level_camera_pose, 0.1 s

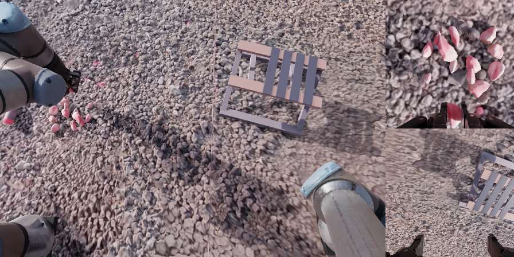R 523 346 332, -4 88 47, -100 -1 -5, 88. L -415 700 403, 0 100 0, -100 -1 -6, 21. Camera 764, 1 94 34, 100 -1 0
R631586333496588547400499495088 L396675351500600500400499494021

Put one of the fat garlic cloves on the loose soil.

L396674351500600500400500494000
